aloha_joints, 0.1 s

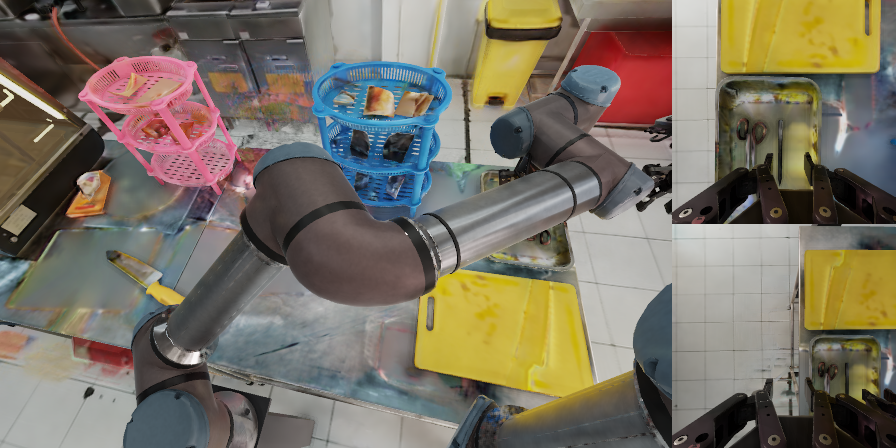R joints 59 -80 96 -105 -90 -30, 536 -475 210, 0 0 -100, 2 100 0, 44. L joints 37 -38 45 -97 -90 -52, 598 -276 107, 0 0 -100, 2 100 0, 44. Camera 75 -4 752, 51 20 -83, 21 -97 -11
[0.643, -0.661, 0.793, -1.696, -1.576, -0.902, 0.50, 1.027, -1.401, 1.675, -1.831, -1.574, -0.518, 0.50]

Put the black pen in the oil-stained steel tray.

[0.635, -0.727, 0.819, -1.657, -1.576, -0.909, 0.50, 1.027, -1.401, 1.675, -1.831, -1.574, -0.518, 0.50]
